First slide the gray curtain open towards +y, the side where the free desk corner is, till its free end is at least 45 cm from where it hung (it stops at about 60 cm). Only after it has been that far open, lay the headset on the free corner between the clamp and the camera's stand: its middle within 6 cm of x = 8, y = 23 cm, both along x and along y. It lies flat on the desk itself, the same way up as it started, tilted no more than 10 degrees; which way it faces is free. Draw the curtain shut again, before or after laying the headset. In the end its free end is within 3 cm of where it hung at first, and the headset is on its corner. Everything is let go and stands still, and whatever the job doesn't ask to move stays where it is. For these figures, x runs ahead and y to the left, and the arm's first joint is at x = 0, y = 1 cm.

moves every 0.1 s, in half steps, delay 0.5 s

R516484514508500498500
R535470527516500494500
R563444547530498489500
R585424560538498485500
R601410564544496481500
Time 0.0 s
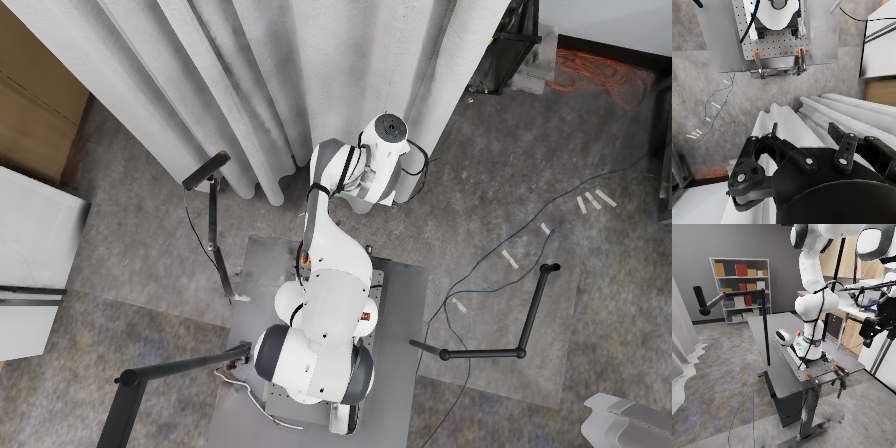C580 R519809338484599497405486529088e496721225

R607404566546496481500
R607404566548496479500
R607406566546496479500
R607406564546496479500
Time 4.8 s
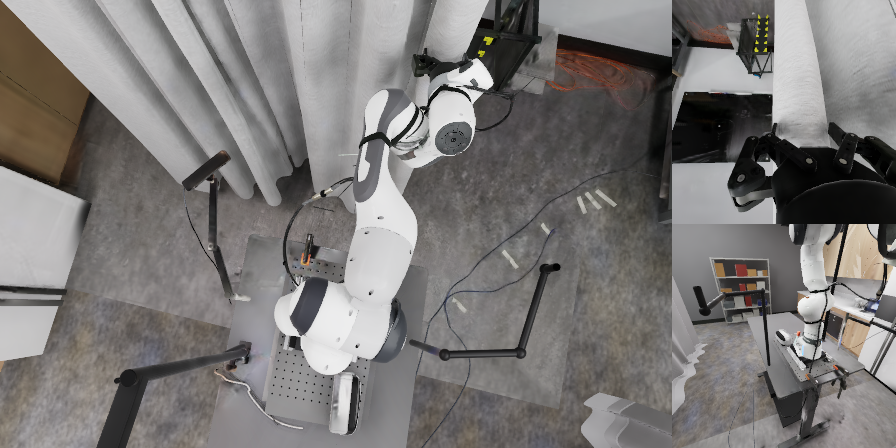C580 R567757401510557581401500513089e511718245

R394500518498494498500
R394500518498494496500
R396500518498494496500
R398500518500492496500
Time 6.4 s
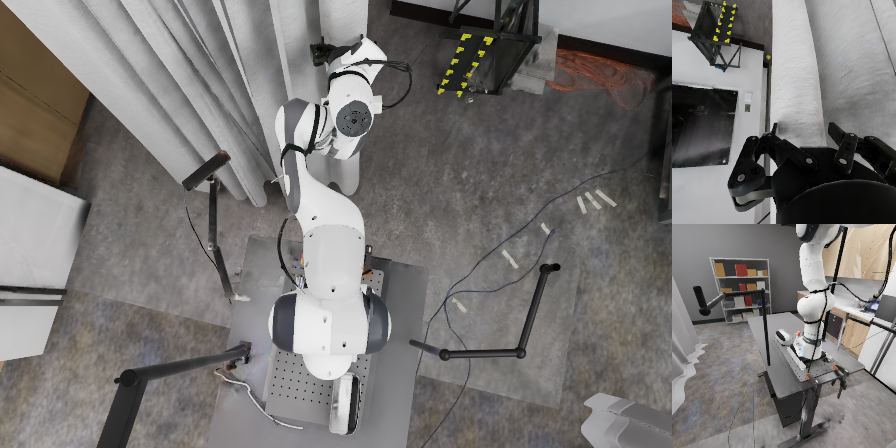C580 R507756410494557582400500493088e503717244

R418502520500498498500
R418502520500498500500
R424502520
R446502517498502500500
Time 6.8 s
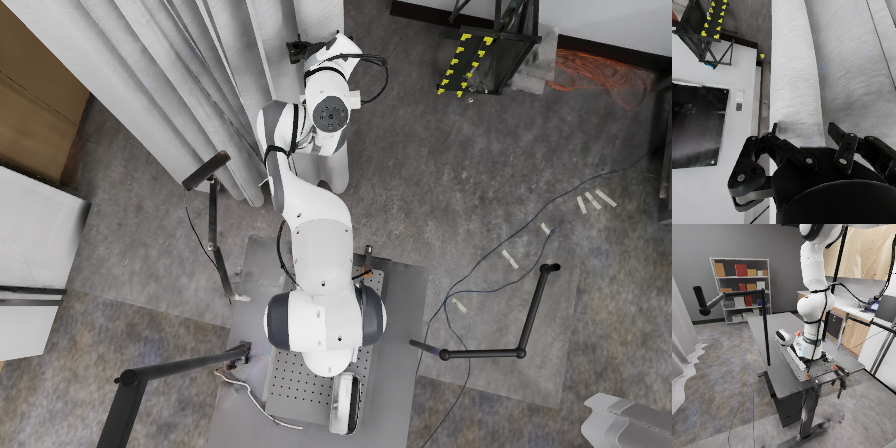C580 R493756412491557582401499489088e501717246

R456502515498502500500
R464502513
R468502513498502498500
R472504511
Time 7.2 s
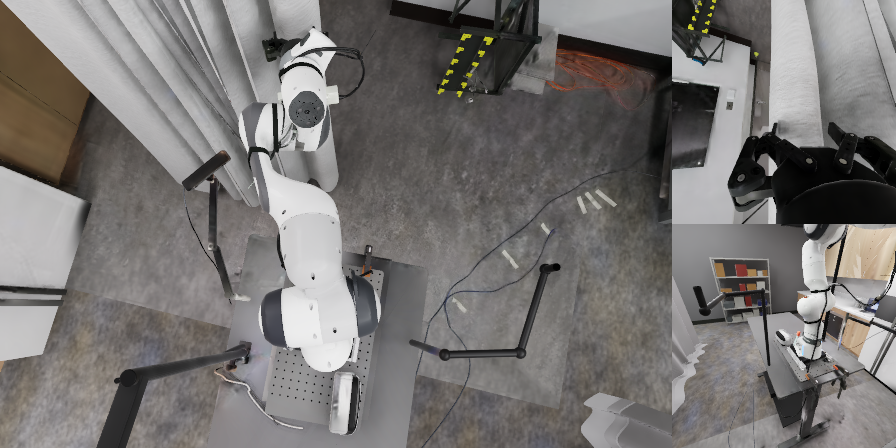C580 R479756414487557581401500485088e498717249

R484504508
R488504508
R490504506498504500500
R488504506
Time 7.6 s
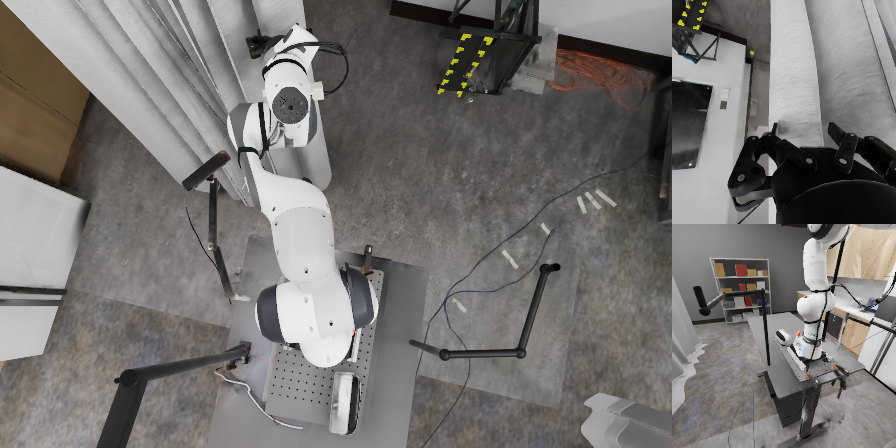C580 R470756416485557581402499483088e497717251

R488504506
R486504506498502500500
R488504504
R494504504
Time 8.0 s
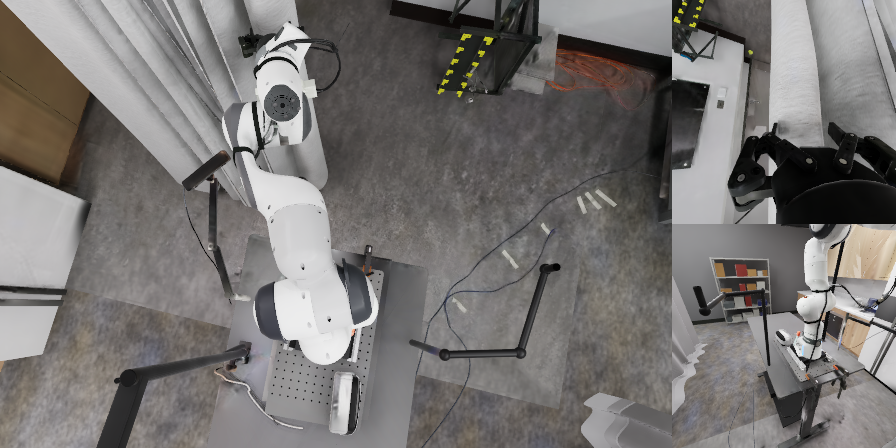C580 R466756417485557581402500482088e496717253

R498504502
R500504502
R500504502
R500504502
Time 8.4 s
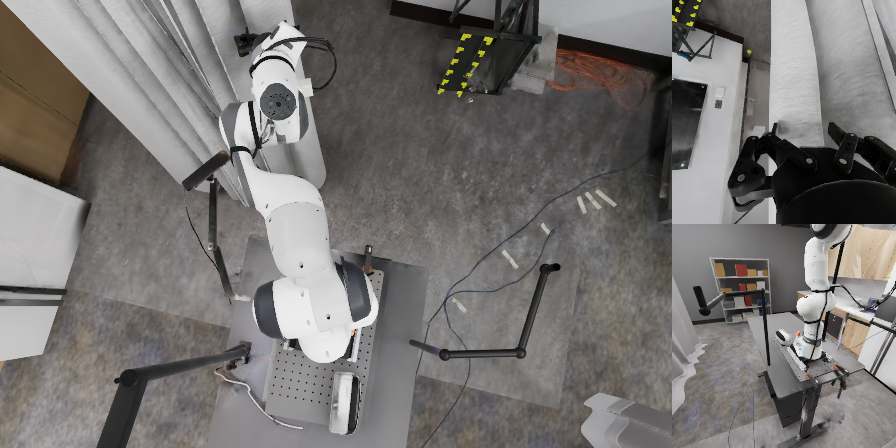C580 R464756417484557581402500481088e495717254

R502504502
R504504500
R504502500
R504502498
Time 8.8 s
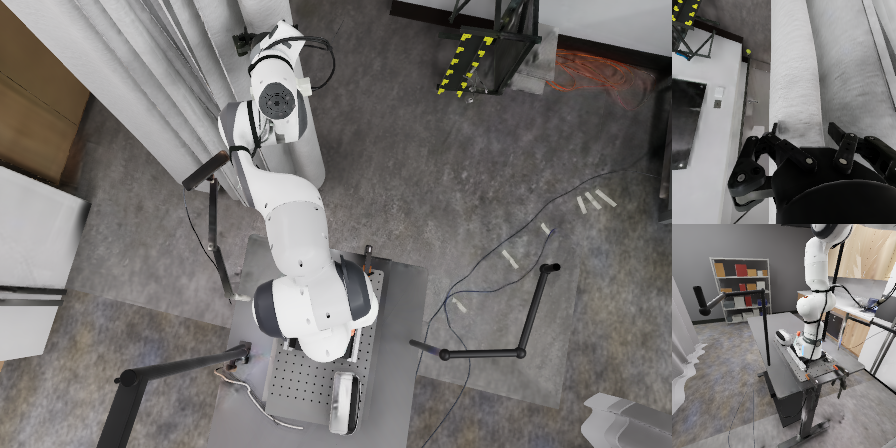C580 R463756417484557581402500480088e495717254

R504502498
R504502498
R504502498
R504502498
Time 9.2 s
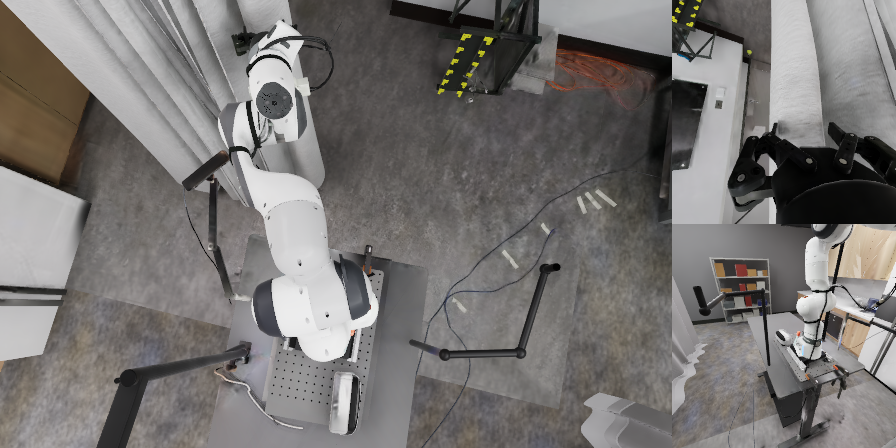C580 R462756418485557581402499482088e495717254

R504502498
R504502498
R504502498
hold
hold
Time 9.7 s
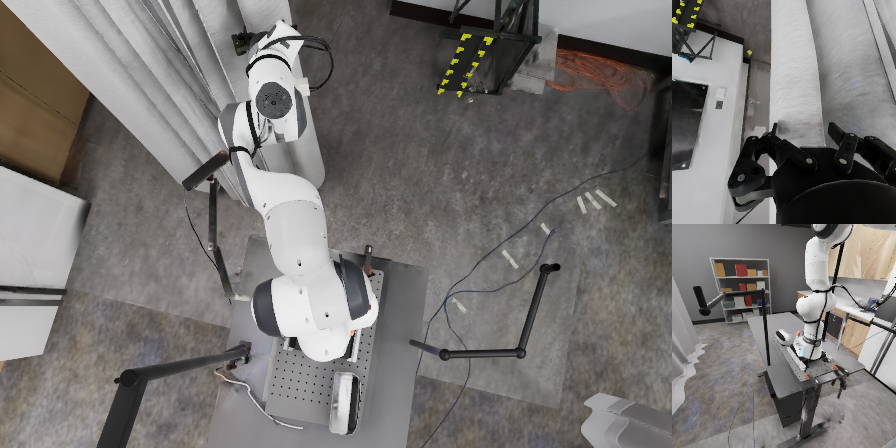C580 R462756418485557581402499482088e495717254

R512502498
R520502496500502500500
R530502495
R538502493502504500500
R546502491
R552500491502504500500
R562500489
R570500489502504500500
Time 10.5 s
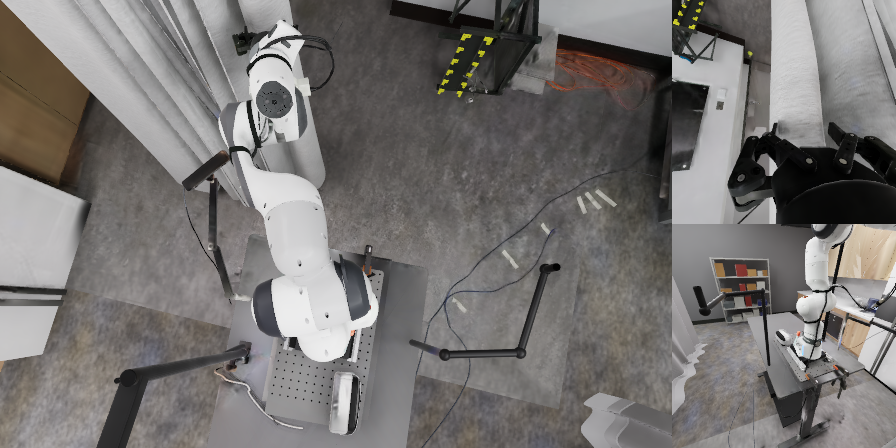C580 R463757418485558580402499483088e495717254

R582500486502504500500
R590500486502506500500
R596500486504506500500
R598500486504506500500
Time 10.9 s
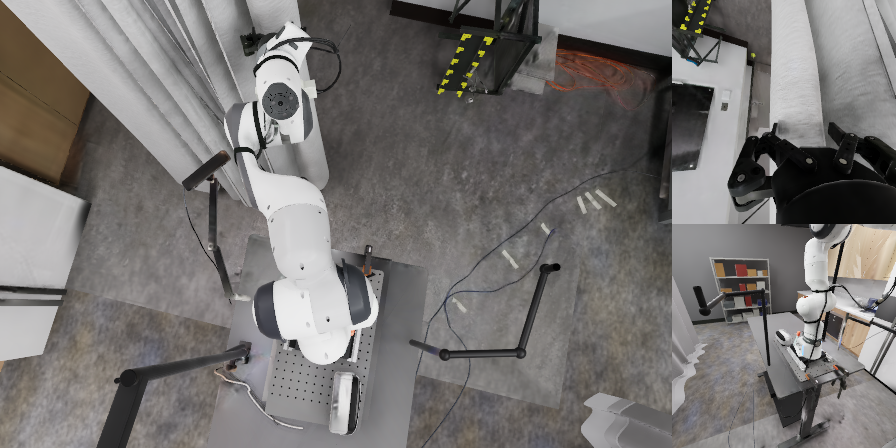C580 R469757417488558580401499485089e496717252

R598500486504504502500
R598500486504504502500
R596500486504504502500
R594500488504506502500
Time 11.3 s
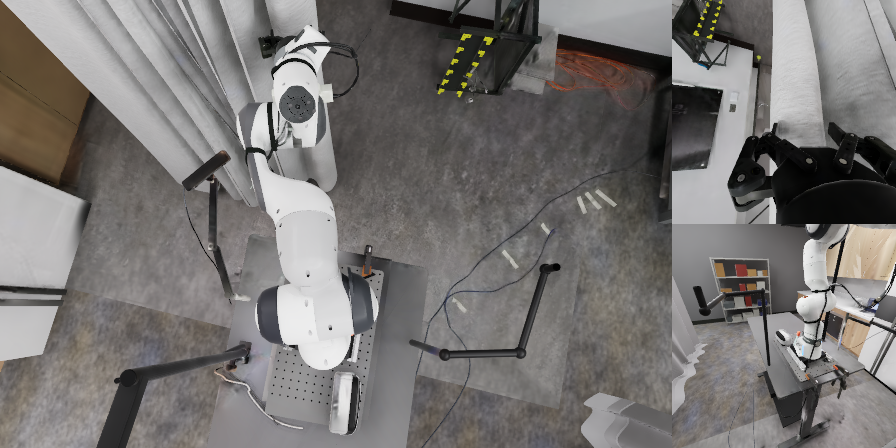C580 R481757415491559580401500489089e497717249

R590500488504506502500
R588500488504504502500
R588500490504504500500
R588500490504504500500
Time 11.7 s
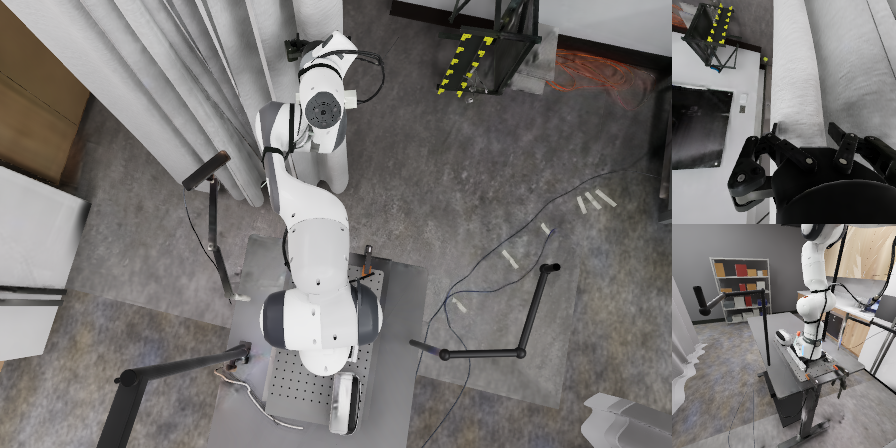C580 R496757412495559581400500493089e499717246

R588500490506504500500
R586500490506504502500
R586500490506504502500
R584500492504504502500
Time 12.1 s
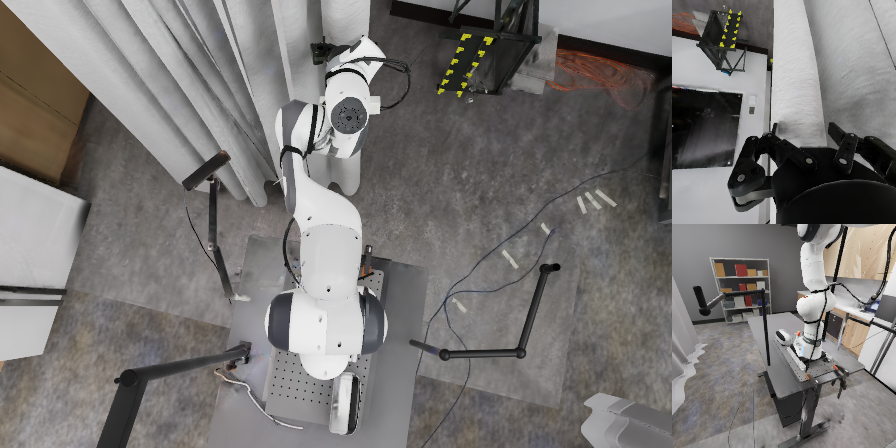C580 R512757409499559581400500498089e502717243

R582498492504504500500
R580496494504502500500
R578496494504502500500
R578496496504502500500
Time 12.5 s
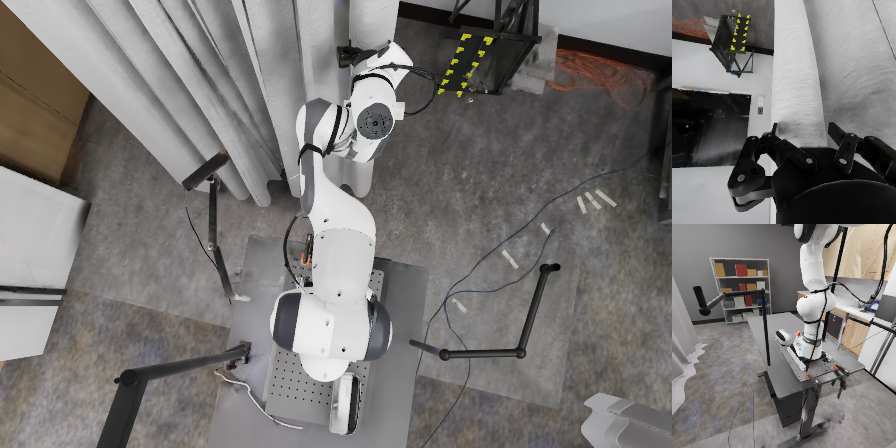C580 R527757407503559581400500503088e504717242

R580496496
R580496498504502500500
R580496500502502500500
R580496500502502500500
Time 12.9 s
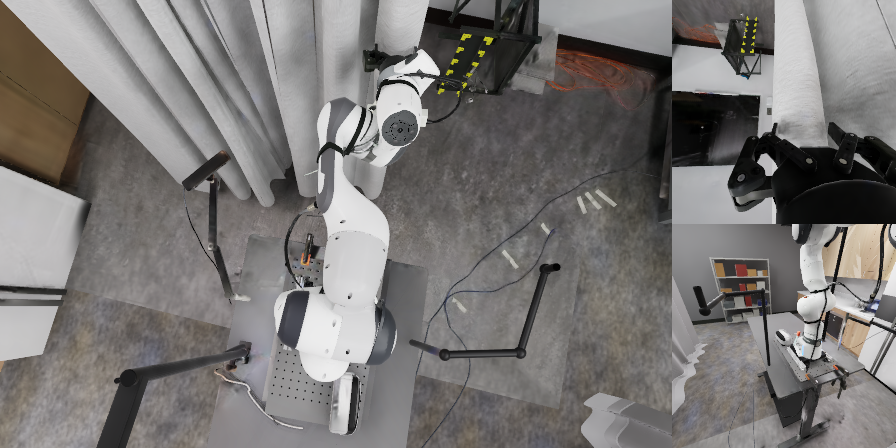C580 R542757404507559581400500508088e506717242

R574494503502502498500
R570494505
R558494509504500498500
R550496511
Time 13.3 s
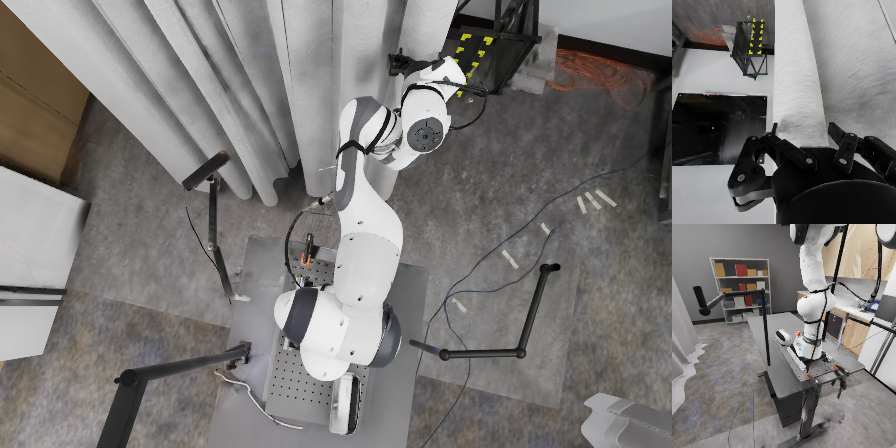C580 R557757401510558581401499513088e509718242

R540496513504500498500
R536496513
R530496513
R526496513
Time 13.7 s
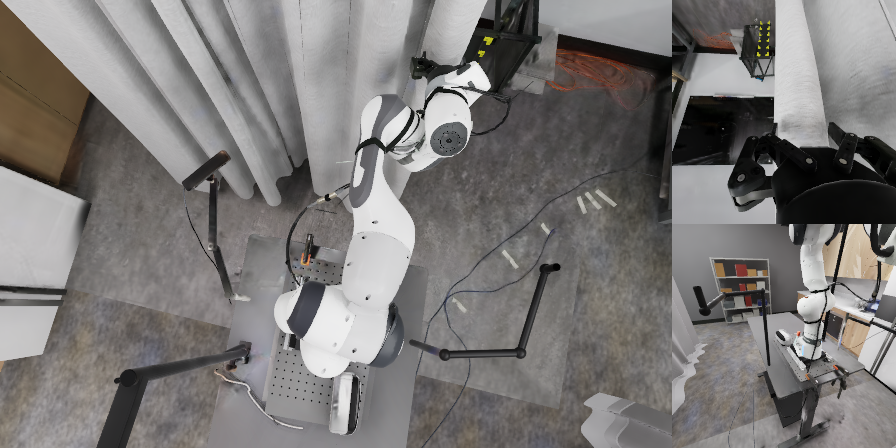C580 R570757398513559580401500516088e510718243

R514496514
R508496516
R504496490
R499496466
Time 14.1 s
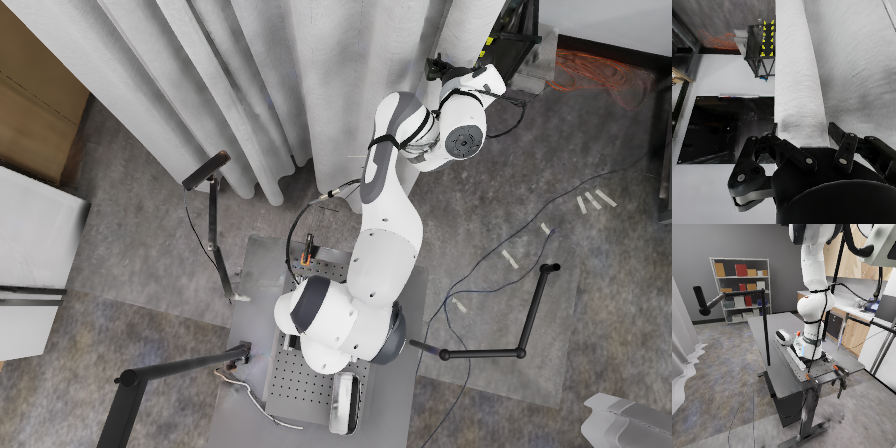C580 R578757397515559580402500519088e511718245

R491496438502498498500
R482496410
R474498398500498500500
R448502397496494502500
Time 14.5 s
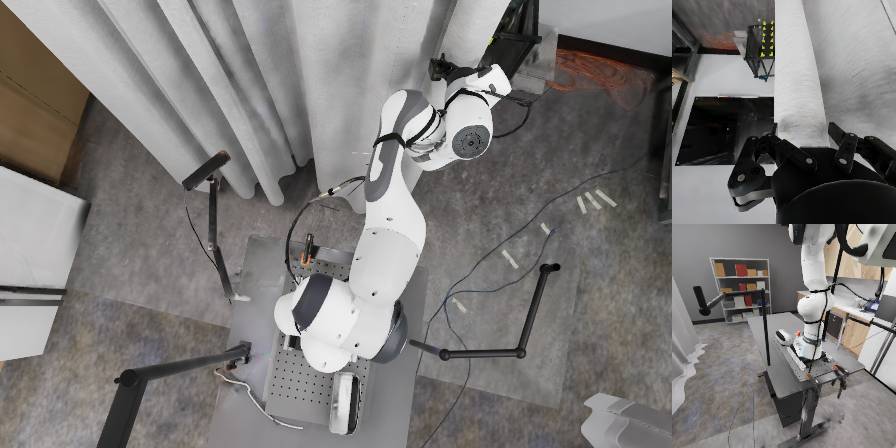C580 R579757397514559580402499517088e512718245

R430504401492490504500
R424506407492490504500
R422510412488488504500
R424512417486488504500
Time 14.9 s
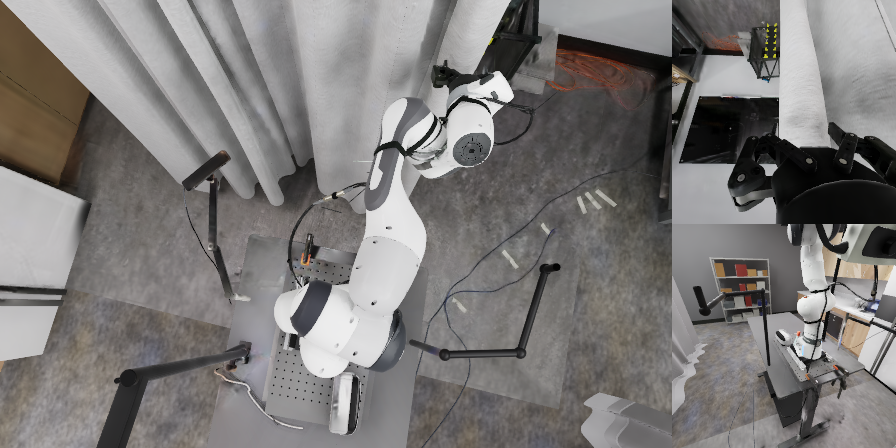C580 R581757391515560579402501518088e511718241

R429512427488490504500
R439510441490492502500
R447510451492492502500
R453510461494494502500
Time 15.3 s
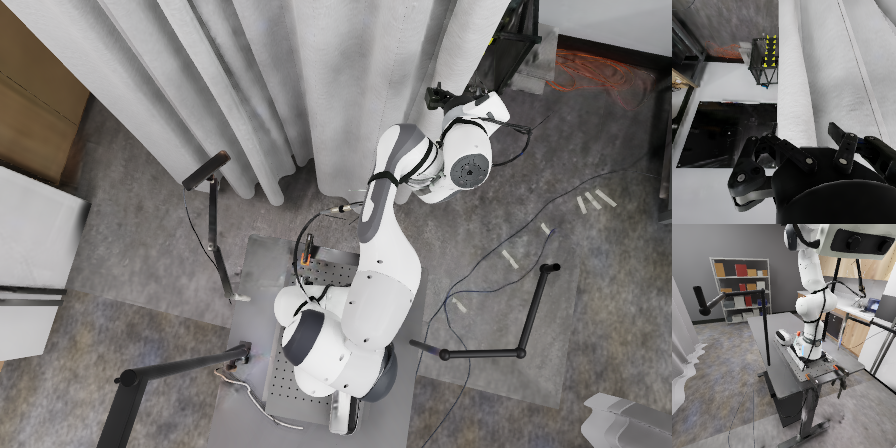C580 R574757376512565575401501515088e506721227

R459508469496494502500
R463506475496496502500
R468506479
R470506481498496500500
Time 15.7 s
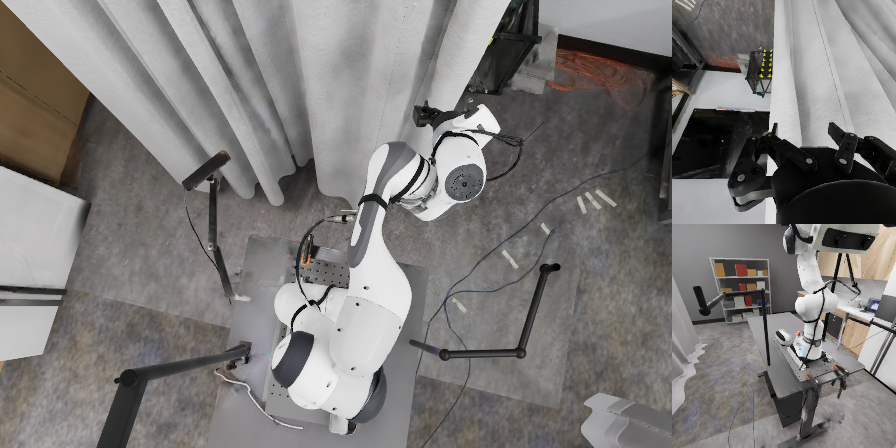C580 R568758367508570571401500511088e503723219

R470506481
R470506481498496500500
R472504485
R476502490
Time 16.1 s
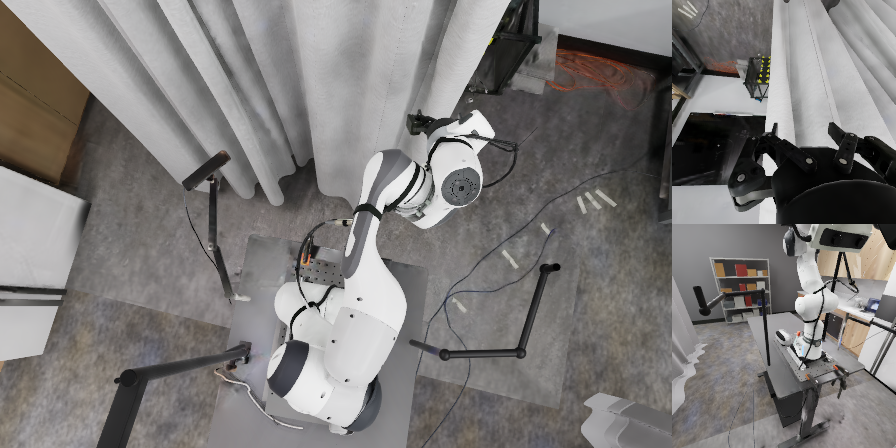C580 R564759362506573568400500509088e500725215

R480502494
R482504496
R484504498
R484504498
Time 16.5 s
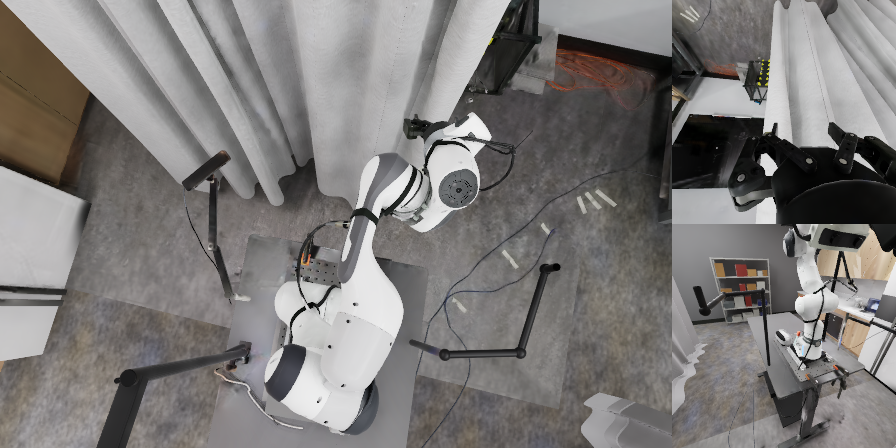C580 R562759360506575566400500508088e499726214

R486502498
R490498500
R494498502
R498498504
